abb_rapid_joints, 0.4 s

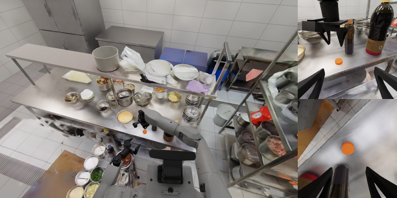R joints -71 -3 87 60 15 -21 82, 635 163 125, -1 0 -100, 81 58 0, 60. L joints -30 30 4 -123 24 8 22, 450 216 157, 82 -56 -14, -56 -83 0, 89. Camera -53 79 1251, 68 4 -73, 6 -100 1
T_ROB_R: MoveAbsJ [-71.4,-3.4,86.8,60.1,14.6,-21.4,82.3], vmax, fine, tool0;
T_ROB_R: g_MoveTo 60.5;
T_ROB_L: MoveAbsJ [-29.8,29.8,3.5,-122.6,24.2,8.3,21.7], vmax, fine, tool0;
T_ROB_L: g_MoveTo 89.2;

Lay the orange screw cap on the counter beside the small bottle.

Stop;
